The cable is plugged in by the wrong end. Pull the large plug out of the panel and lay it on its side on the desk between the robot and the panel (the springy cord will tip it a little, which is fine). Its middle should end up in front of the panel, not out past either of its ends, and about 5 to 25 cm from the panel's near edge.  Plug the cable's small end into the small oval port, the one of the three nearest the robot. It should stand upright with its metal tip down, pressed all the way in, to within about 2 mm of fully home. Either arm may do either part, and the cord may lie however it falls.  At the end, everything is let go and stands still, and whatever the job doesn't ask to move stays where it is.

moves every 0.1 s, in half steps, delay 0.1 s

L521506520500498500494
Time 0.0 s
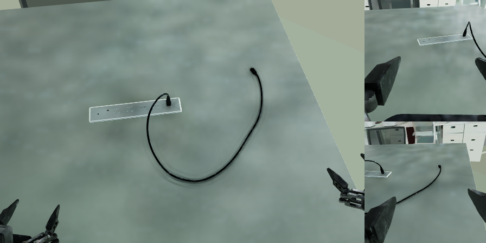C555 R588674350463527589591495540089e621683195 L427675323513527596599498487088e436684169

L540510542498496499494
L560508552498496499495e456504538
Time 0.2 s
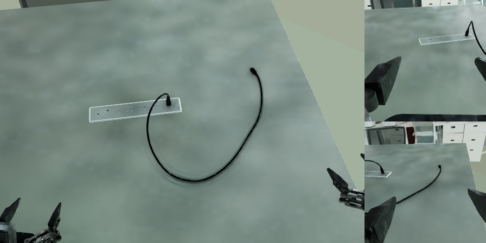C555 R588674350463527589591495540089e621683195 L429676326510527596599498490086e435684171

L541502532e450482517
L546508529498502499493
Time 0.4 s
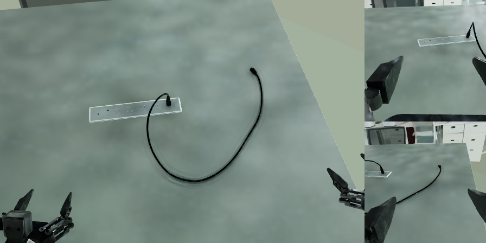C555 R588674350463527589591495540089e621683195 L435676331509527596600498491083e430685175

L545514541498496501494
L558508552499496502495e460514563
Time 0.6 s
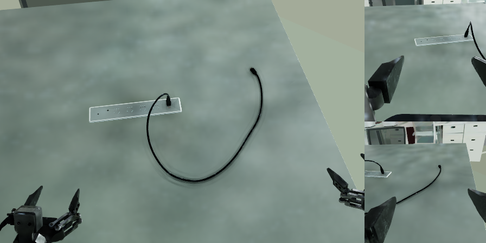C555 R588674350463527589591495540089e621683195 L438679335506529595600499494078e427686179

L543502533e450490538
L543506531498500499494
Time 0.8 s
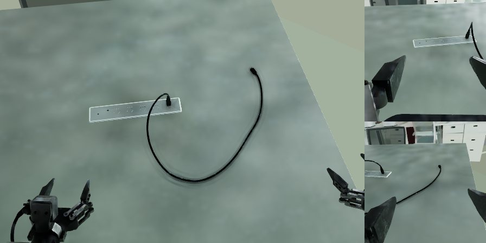C555 R588674350463527589591495540089e621683195 L442679338505529596600499495077e424687183

L546512542498496499494
L558510552498498499495e481524584
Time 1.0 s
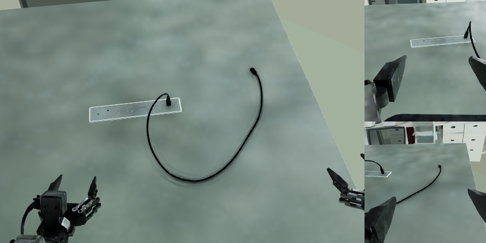C555 R588674350463527589591495540089e621683195 L447680343503530595600499497073e421688190

L538508534e464496556
L538508534499498502493
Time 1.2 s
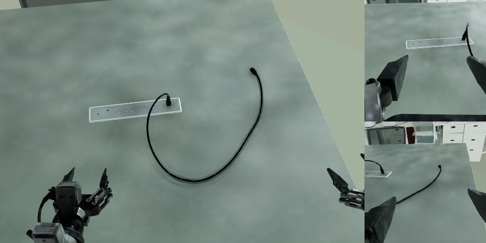C555 R588674350463527589591495540089e621683195 L450681346503530595600499497071e420690196

L544512543498494499493
L558512552499496498495e506526589
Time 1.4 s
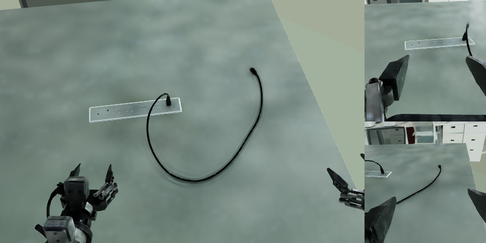C555 R588674350463527589591495540089e621683195 L453682350501531595600500499068e419691201

L536506535e477496560
L536510533498500501494
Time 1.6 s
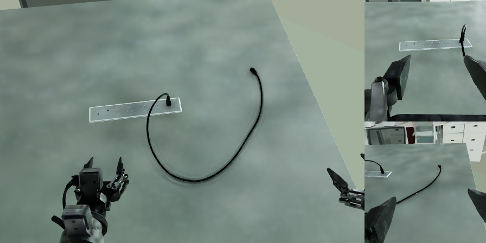C555 R588674350463527589591495540089e621683195 L458683354499531595600498501065e421694209

L542512543498496501494
L556510553498496499495e525520588
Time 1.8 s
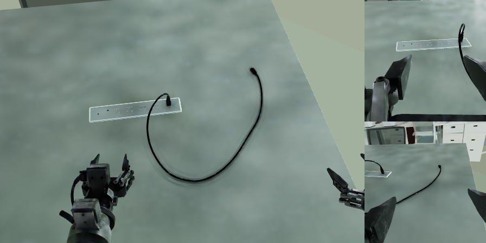C555 R588674350463527589591495540089e621683195 L463684359498532595600499503060e421695217

L536510533e494496560
L534508534499498502493
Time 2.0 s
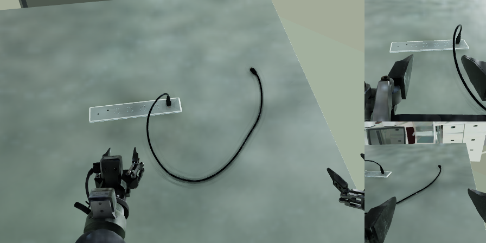C555 R588674350463527589591495540089e621683195 L466685362497533594600499504059e423697223

L540512544498494501493
L556514553496496499495e533508584
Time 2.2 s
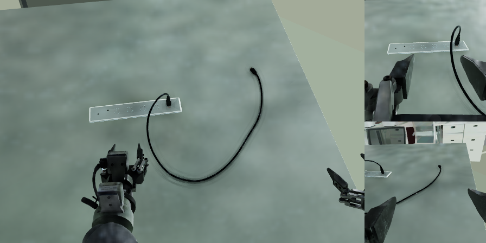C555 R588674350463527589591495540089e621683195 L471686367495534594600499506054e425698230

L534508534e496488559
L532508534499498502494
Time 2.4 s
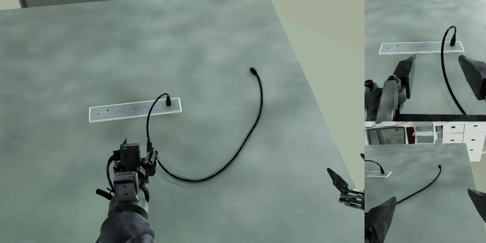C555 R588674350463527589591495540089e621683195 L475687371494534594600499507053e428698237

L542512543499494502494
L556516553498494501495e537496577
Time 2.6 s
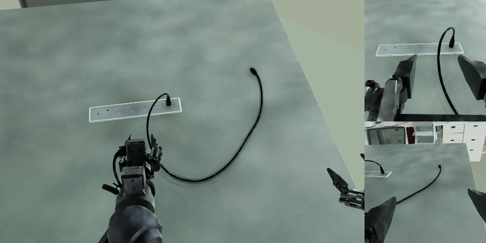C555 R588674350463527589591495540089e621683195 L479688375492534594600500509048e430698243

L532512534e500482558
L530508535499498502493
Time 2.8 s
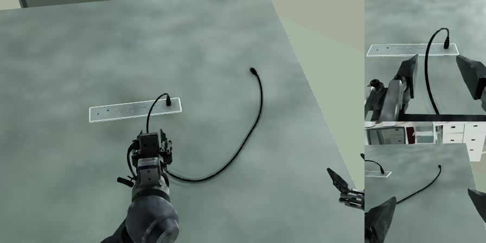C555 R588674350463527589591495540089e621683195 L483689378491535593599500510047e433698247

L538514544498496501493
L551518554496494499495e536484570
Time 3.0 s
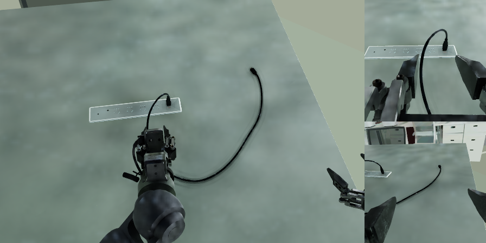C555 R588674350463527589591495540089e621683195 L486690382490536593599500511043e434696252

L538526556498494501495e518474569
L529532560
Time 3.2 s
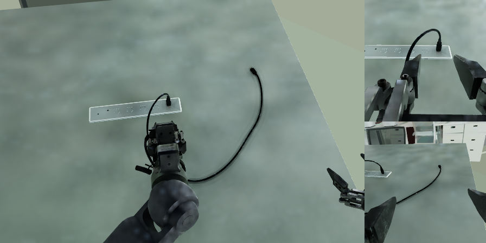C555 R588674350463527589591495540089e621683195 L490692387488537592599499513040e438695259

L523536550498496501500
L511542549
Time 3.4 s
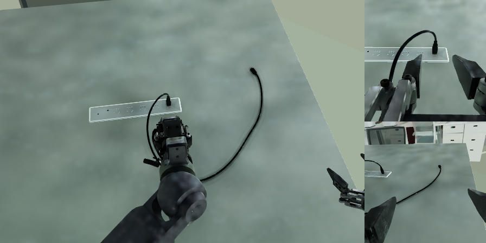C555 R588674350463527589591495540089e621683195 L493695393487537592599500514038e440693264

L504548551e493470540
L495552548e485468539
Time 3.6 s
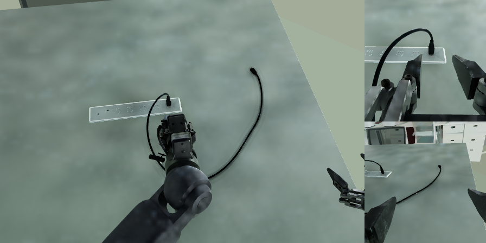C555 R588674350463527589591495540089e621683195 L495699398486537592599499515037e442692267

L493528531
L495526524
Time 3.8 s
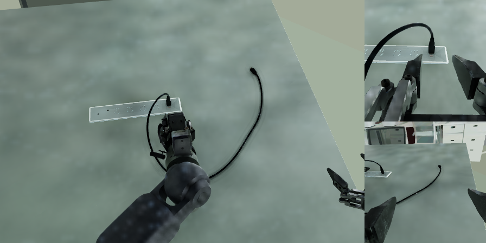C555 R588674350463527589591495540089e621683195 L494703402486537592599500515037e441689270

L499526525
L495526524e497486518
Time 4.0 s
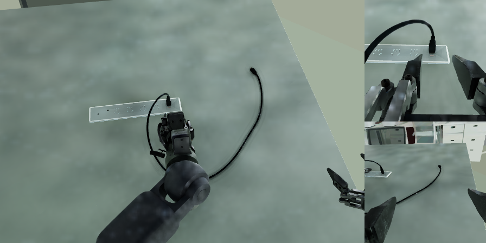C555 R588674350463527589591495540089e621683195 L494706404486537592599500515037e441689272

L497522520e495484519
L495516517
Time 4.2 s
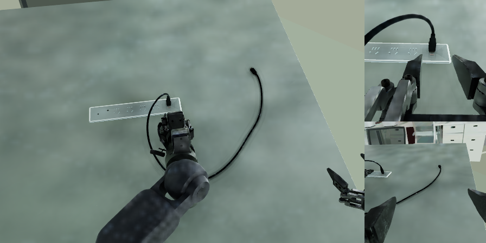C555 R588674350463527589591495540089e621683195 L494709407486537592599500515037e441687273

L494516513
L497512512
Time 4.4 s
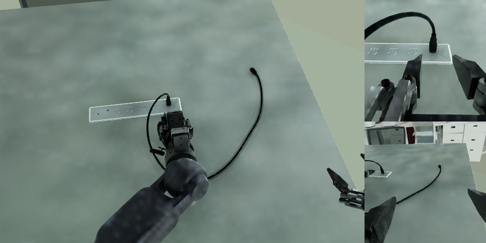C555 R588674350463527589591495540089e621683195 L493710408486537592599500515037e441687274

L501510511
L501508511
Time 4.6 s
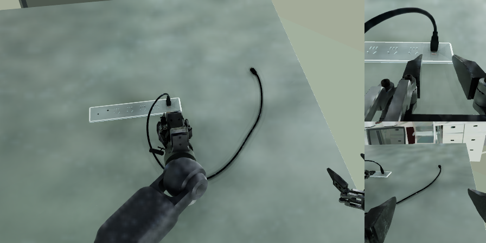C555 R588674350463527589591495540089e621683195 L493711409485537592599500515037e441686274

L501510511e496486513
L500506508e492484514
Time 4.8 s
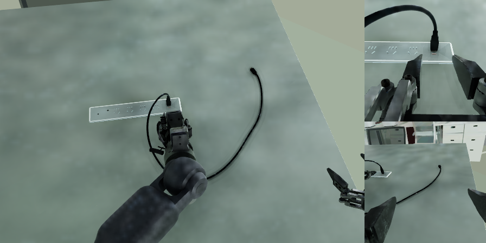C555 R588674350463527589591495540089e621683195 L493712410486538592599500515037e441686275

L495500503
L496500501
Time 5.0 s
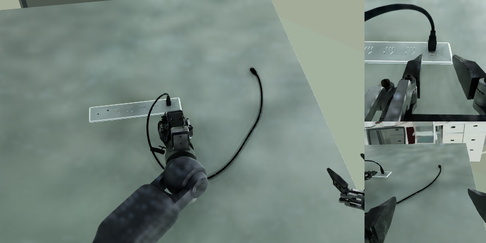C555 R588674350463527589591495540089e621683195 L493713411486537592599500515037e441685276

hold
hold
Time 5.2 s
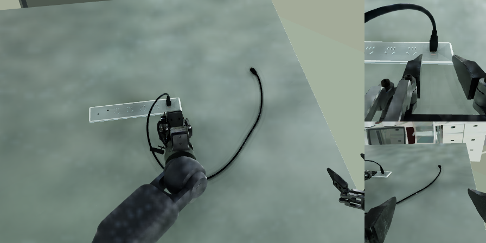C555 R588674350463527589591495540089e621683195 L493713411486537592599501515037e441684276

L496510522
L492520543
L489524553499500502494
